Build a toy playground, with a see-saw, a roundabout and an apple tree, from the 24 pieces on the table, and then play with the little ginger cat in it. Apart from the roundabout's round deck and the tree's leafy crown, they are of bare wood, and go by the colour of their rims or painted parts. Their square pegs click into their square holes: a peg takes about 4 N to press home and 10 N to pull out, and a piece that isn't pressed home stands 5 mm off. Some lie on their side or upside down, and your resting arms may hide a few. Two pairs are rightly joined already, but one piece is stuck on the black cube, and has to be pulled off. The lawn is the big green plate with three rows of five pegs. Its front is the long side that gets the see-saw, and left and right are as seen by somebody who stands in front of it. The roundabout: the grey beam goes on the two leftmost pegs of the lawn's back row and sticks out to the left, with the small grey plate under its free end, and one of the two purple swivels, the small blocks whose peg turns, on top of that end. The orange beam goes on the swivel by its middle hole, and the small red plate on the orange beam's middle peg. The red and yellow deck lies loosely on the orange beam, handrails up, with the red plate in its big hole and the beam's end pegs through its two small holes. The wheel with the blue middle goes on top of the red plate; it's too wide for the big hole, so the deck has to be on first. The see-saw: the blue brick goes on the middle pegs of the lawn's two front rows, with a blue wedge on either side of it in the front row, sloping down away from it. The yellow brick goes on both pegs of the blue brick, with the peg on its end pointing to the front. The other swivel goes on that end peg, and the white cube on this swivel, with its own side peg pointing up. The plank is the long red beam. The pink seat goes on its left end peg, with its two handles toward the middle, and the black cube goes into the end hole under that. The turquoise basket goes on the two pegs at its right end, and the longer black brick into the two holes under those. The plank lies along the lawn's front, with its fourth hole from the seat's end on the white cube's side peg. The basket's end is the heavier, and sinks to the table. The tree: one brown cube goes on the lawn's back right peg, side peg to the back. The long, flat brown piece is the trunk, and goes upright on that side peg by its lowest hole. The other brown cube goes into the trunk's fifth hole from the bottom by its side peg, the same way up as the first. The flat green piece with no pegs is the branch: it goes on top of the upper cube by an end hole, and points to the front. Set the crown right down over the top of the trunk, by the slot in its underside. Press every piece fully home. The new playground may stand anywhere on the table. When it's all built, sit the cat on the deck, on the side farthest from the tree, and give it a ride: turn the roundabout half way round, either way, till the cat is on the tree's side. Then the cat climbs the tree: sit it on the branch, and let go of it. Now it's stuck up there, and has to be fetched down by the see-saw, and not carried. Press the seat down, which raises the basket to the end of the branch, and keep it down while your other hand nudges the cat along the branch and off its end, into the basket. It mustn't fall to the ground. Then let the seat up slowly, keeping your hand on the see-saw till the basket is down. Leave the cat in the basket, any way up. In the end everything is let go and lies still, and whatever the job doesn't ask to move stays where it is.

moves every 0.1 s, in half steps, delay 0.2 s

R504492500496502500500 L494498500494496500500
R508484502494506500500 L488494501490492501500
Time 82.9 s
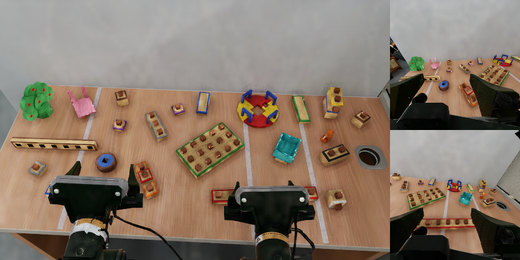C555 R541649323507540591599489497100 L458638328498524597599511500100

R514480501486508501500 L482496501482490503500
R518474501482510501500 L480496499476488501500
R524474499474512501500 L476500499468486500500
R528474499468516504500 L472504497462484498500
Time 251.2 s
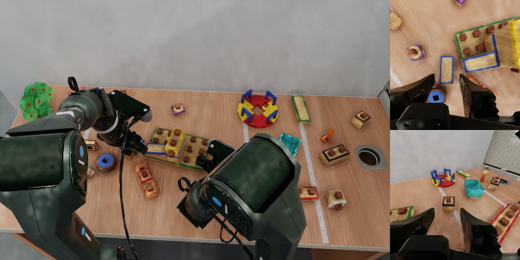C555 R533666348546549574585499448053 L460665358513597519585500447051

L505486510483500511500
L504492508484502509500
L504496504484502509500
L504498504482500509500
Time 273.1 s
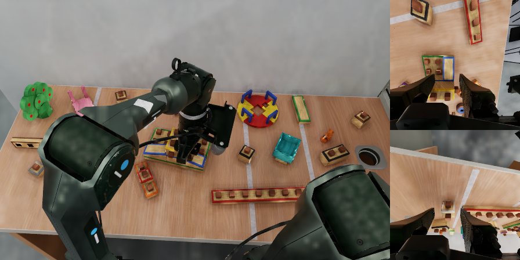C555 R587668321495587549400499492053 L501657351497600499475498403053

R499518512
R498514508
R498512508
R498514508
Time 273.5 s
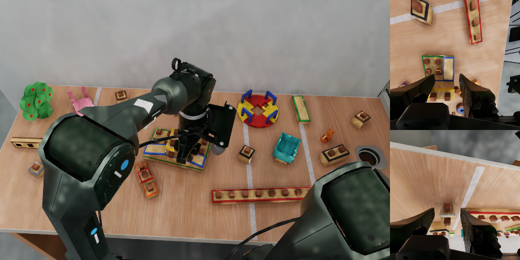C555 R587671323495587549400499492053 L501657351497600499475498403053

R498512508
R498508506
R498504504
R498502502502496500460
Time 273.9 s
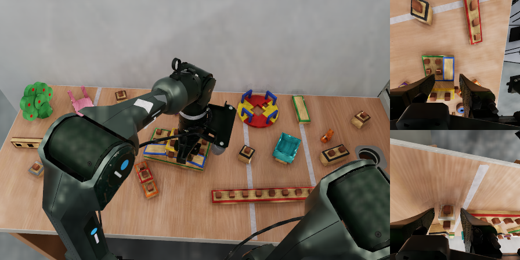C555 R587673324496587549400500492053 L501657351497600499475498403053

R498502502502496500460
R498500502502496500460
R496500502500498500470
R496500500500498500470
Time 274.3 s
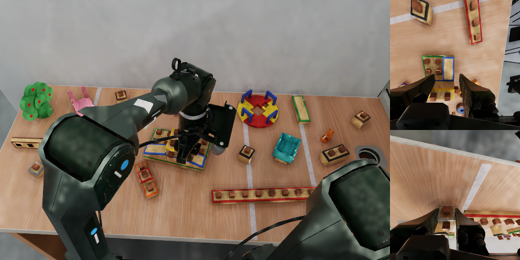C555 R587673324495587550400500491031 L501657351497600499475498403053

R498500500500500500470
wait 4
R498482500 L500476502508500496500
R500462500500498498490 L498452504516500491500
R504450504501494488490 L488432501521500487500
R510446507503490478490 L480428495523500485500
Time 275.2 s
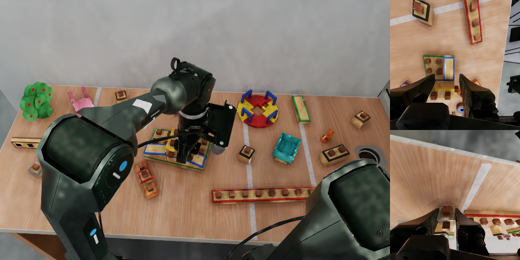C555 R587671324495586550400500491031 L502653351499600503475502403053

R517444515504482468490 L465440488523500487500
R517442523502476462490 L457450480521500489500
R517446527500470460490 L447464475522498491500
R518450529500466458490 L440474471522498491500
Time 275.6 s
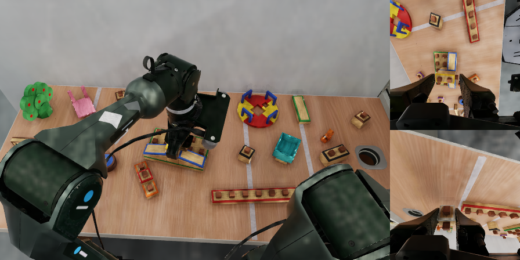C555 R586664326501586552402511484031 L497641349507599516475517405053

R518456531500466460490 L434490463522498493500
R518460531498468460490 L432502458520498495500
R517466525498476466490 L446508465516498495500
R517468525498476468490 L450514463516498497500
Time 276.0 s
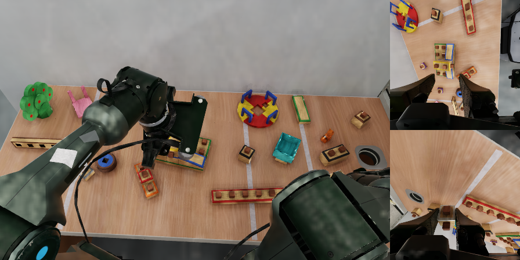C555 R585659331506585552410527466031 L486638343510596528477529407053

R515468527500474468490 L448520459518498497500
R516468529500474470490 L452522458518498497500
R514466533500472468490 L458520460520498497500
R512464539498468464490 L464516464520498497500
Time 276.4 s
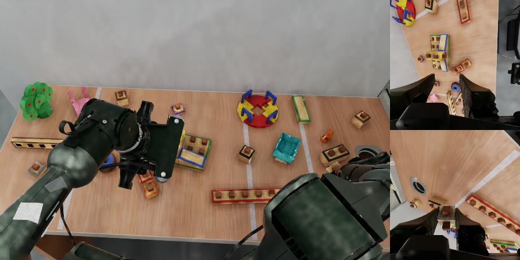C555 R585657334509585552419537454031 L476640335510593536478538410053

R510462546498464460490 L479512479514498497500
R509462548500462460490 L492508492508498498500
R507464550500460460490 L502504502
R505464552500460460490 L504502504
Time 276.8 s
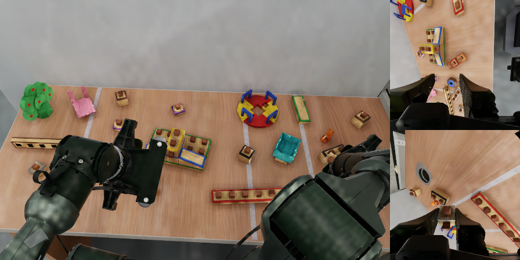C555 R583654340511584553435546439031 L471642330510589544478545413053

R503464554502460460490 L504504502
R501466554502460460490 L502504502
R497468556502460460490
R495470558502460462490
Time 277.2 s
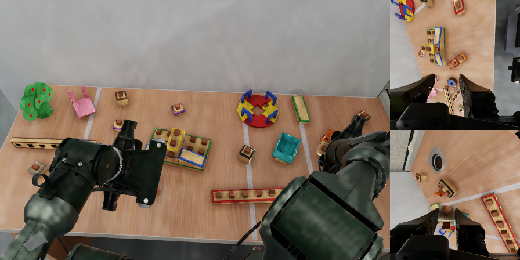C555 R581651347513582556459555427031 L471642331510589545479546414053

R493472560502462462490
R491470561504462462490
R487470563504460462490
R483470563504460462490
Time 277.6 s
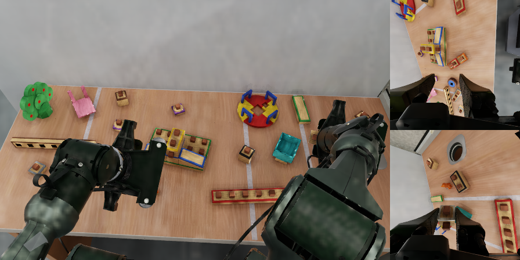C555 R577650355513580558486560421031 L471642331511589545480546414053

R479470565506460462490
R477470565506460462490
R473470565508460462490
R471470566508460464490
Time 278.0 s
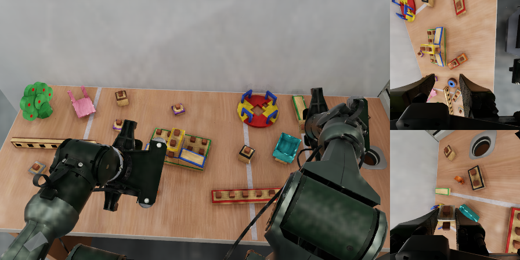C555 R571648363512578561514560421031 L472642331511589545480546414053

R465470566510460463490
R463470566510460463490
R457472566512460463490
R456472568512460463490
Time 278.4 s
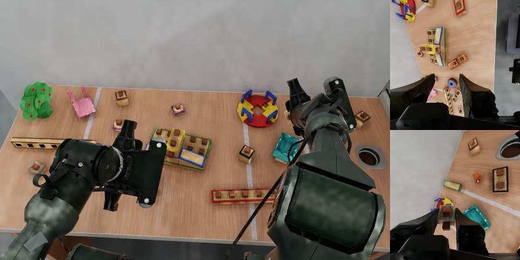C555 R564647372510575565540557428031 L472642331511589545480546414053

R449472567514460463490
R447470567516460463490
R443472563516460465490
R439472563516460465490
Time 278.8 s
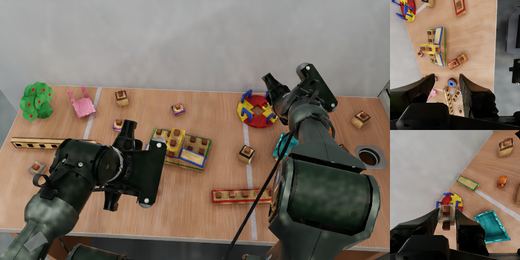C555 R555647380506572569563551442031 L472642331511589545480546414053

R433474562518460467490
R429474560518458467490
R425476556520460467490
R423476554520460469490
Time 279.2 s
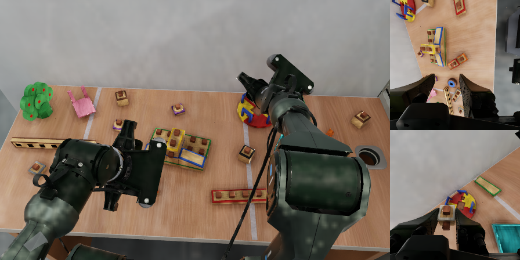C555 R543647387501568573582541461031 L472642331511589545480546414053

R446474543519474479490
R446476541519472479490
R436478541519470477490
R450476537519474481490
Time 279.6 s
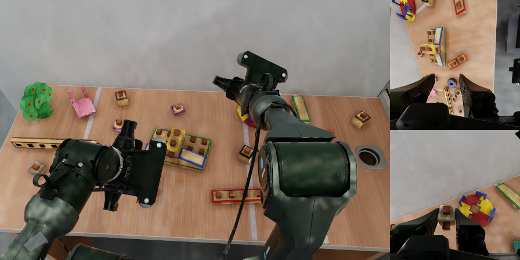C555 R532648391495565576592533478031 L472642331511589545480546414053

R438478535519472481490
R430482534521470479490
R442480533519474483490
R433484530521470481490
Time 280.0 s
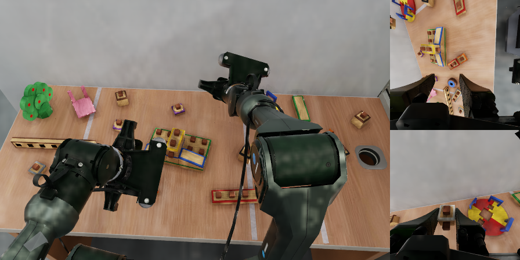C555 R522650394489562577597525494031 L472642331511589545480546414053

R425486528523468481490
R433484528521472485490
R427490522521472487490
R423496518521470485490
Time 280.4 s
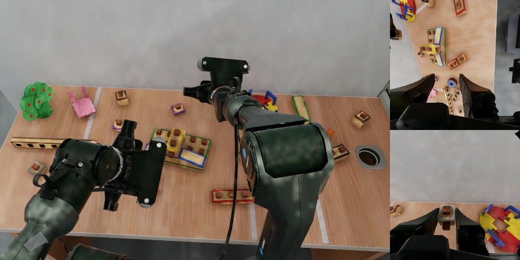C555 R511652396482559578598515511031 L472642331511589545480546414053

R427496518521472487490
R433500512519474489490
R444502509518478491490
R452502509518482493490
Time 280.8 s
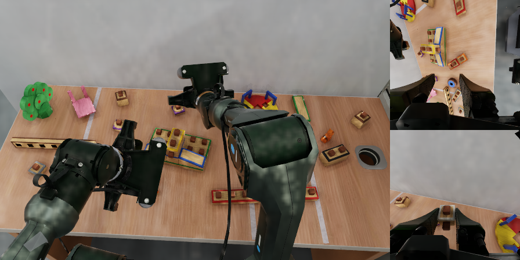C555 R501656396474556578596508526031 L472642331511589545480546414053

R458502506516484493490
R470496506514488495490
R478494507512492497490
R482496507510494499490
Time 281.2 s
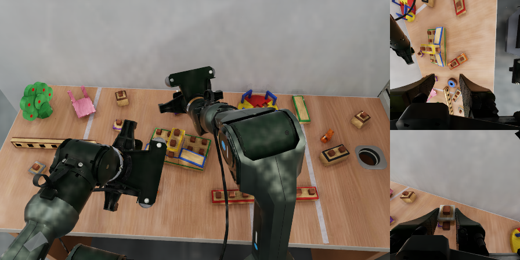C555 R495659396470554579594503534031 L472642331511589545480546414053

R484498505510494499490
R484498505508494500490
R484498505508494500490
R484498505510494499490
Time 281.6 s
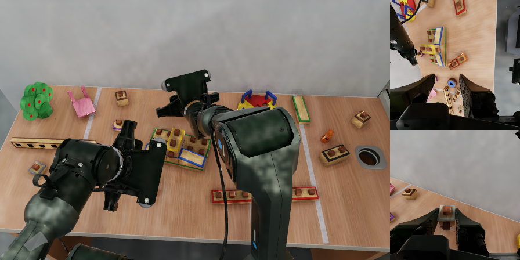C555 R493661395469553578593501536031 L472642331511589545480546414053

R484494505510494499490
R488490507508496502490
R490484509508496502490
R493482510508498502490
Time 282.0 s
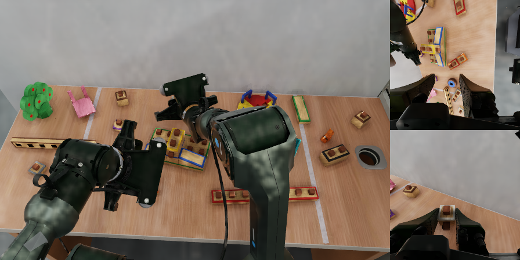C555 R492663395468553578593501538031 L472642331511589545480546414053

R493482510508498502490
R493482510508498502490
R494486508506498502490
R496488506
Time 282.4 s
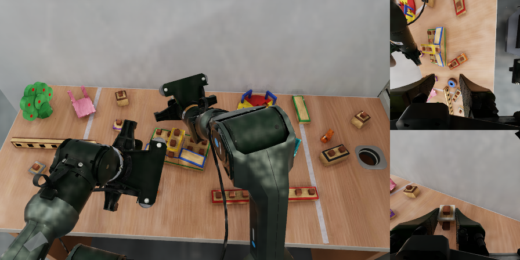C555 R492662395467552579592500538031 L472642331511589545480546414053

R496492506
R498492504
R500494504
R500496502
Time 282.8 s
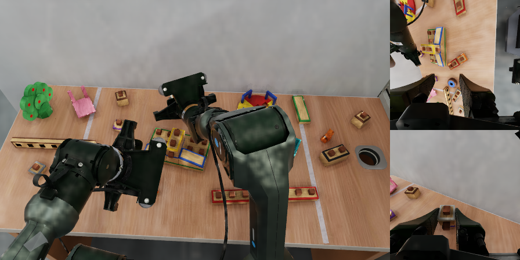C555 R491662396466551579592500539031 L472642331511589545480546414053

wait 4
R502496502
R504492504
R504494504
R504496500
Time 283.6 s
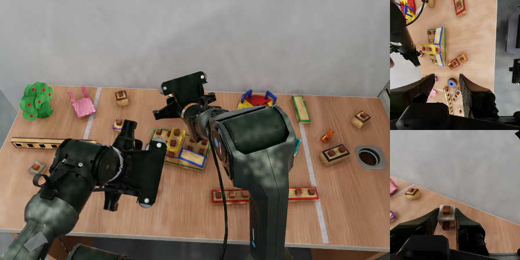C555 R491661396466550580592500540031 L472642331511589545480546414053

R506504500
R506512500
R506514500
R506514500
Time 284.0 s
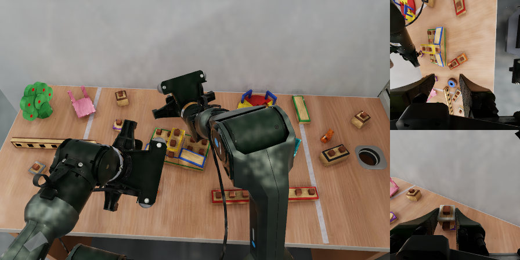C555 R490661396465550579592500540031 L472642331511589545480546414053

R506510500
R506508500
R506508500
R506508500
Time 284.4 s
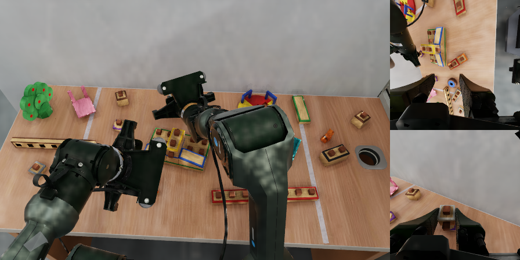C555 R490661396465550579592500540031 L472642331511589545480546414053

R506506500
R506504500
R504502498
R504502498
hold
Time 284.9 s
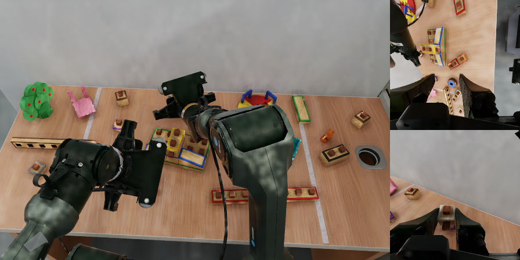C555 R491662397466550579592500540031 L472642331511589545480546414053

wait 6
R502494500498502500490
R502488498
R502490498
R502490500
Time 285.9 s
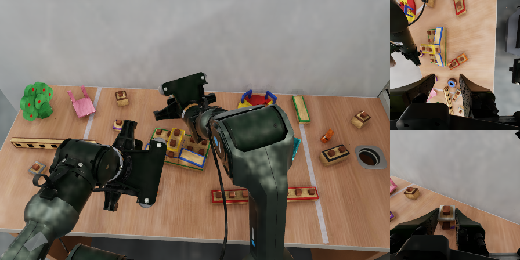C555 R491662396466551579592500539031 L472642331511589545480546414053

R500500500
R500506500
R500510500
R500508500
R500508500
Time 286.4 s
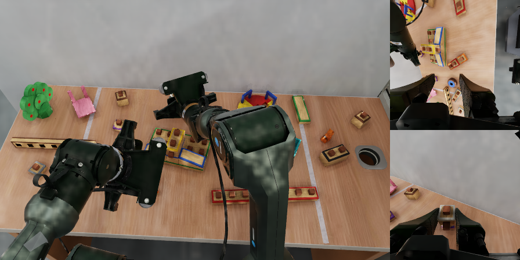C555 R491662396466551579592500539031 L472642331511589545480546414053

R500506500
R500504500
R500504500
R500504500
R500504500
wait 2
